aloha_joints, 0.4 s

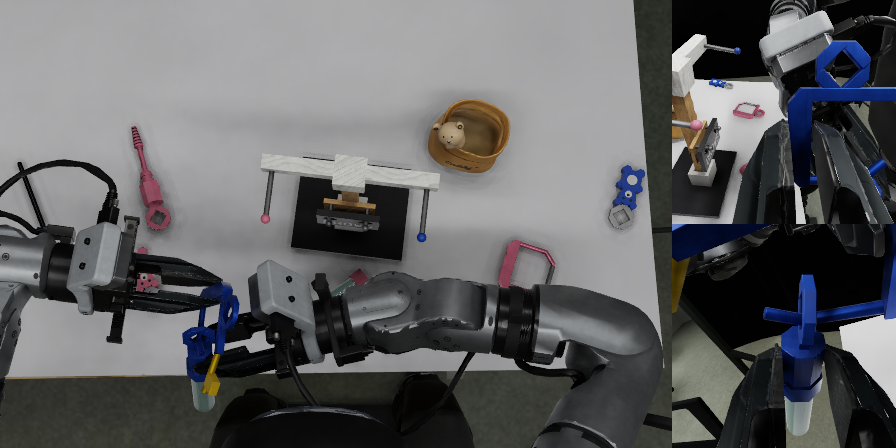R joints -57 -38 71 -22 78 10 17, 142 118 222, -20 97 -11, 89 13 -44, 22. L joints -12 71 4 -14 -60 19 -81, 193 110 270, -12 -98 -15, -99 10 13, 13. Camera 109 0 1028, 18 0 -98, -1 -100 0
[-0.218, 1.238, 0.076, -0.243, -1.049, 0.329, -1.422, 0.16, -0.995, -0.668, 1.243, -0.388, 1.358, 0.171, 0.298, 0.27]

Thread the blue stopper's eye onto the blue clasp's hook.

[-0.218, 1.238, 0.076, -0.243, -1.049, 0.329, -1.422, 0.00, -0.987, -0.671, 1.249, -0.398, 1.249, 0.139, 0.223, 0.00]
